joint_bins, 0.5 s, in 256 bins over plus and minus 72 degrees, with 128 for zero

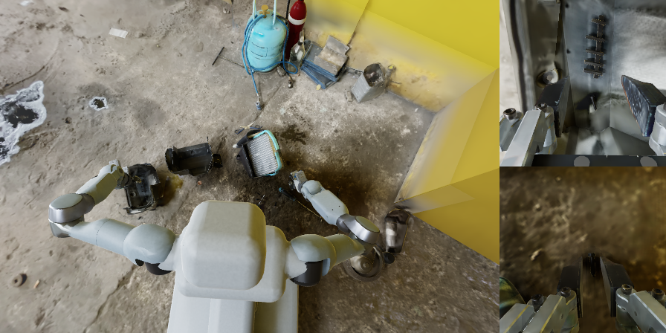R joints -39 41 -38 73 53 -23 -2, 439 -279 11, 38 21 -90, 50 -87 0, 17. L joints 6 -14 77 -67 -119 34 -9, 337 611 105, 9 4 -99, 43 -90 0, 45. Camera 12 -43 1502, 32 1 -95, 6 -100 1

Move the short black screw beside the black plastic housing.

128 128 128 127 128 129 128 23 128 128 128 128 128 128 128 114
